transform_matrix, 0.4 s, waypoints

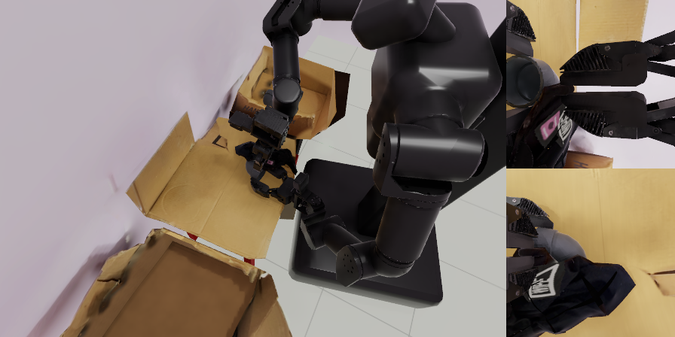R 313 15 175, 11 -7 -99, -32 -95 3, 9. L 325 17 116, 89 -44 -10, -44 -90 0, 58. Camera 231 543 1031, 11 -51 -86, -98 -21 0
right matrix: 0.941 -0.321 0.105 0.313 -0.315 -0.947 -0.067 0.015 0.121 0.030 -0.992 0.175; gripper: 0.009
left matrix: 0.086 -0.443 0.892 0.325 -0.047 -0.897 -0.440 0.017 0.995 -0.004 -0.098 0.116; gripper: 0.058

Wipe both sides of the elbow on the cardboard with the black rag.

right matrix: 0.941 -0.323 0.099 0.324 -0.319 -0.946 -0.053 -0.074 0.111 0.019 -0.994 0.199; gripper: 0.000
left gripper: 0.017
